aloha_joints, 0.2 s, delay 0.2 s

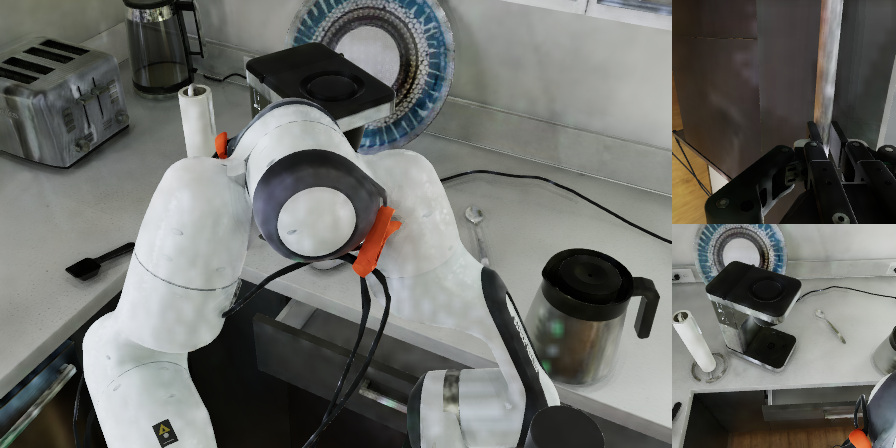R joints -64 23 -21 -144 113 133 -68, 471 134 -71, 37 63 -69, 35 59 73, 14. Camera 193 -501 909, 4 78 -63, 100 -5 0
[-1.115, 0.403, -0.362, -2.505, 1.974, 2.317, -1.180, 0.16]

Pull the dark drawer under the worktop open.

[-1.206, 0.347, -0.471, -2.633, 1.838, 2.260, -1.263, 0.00]
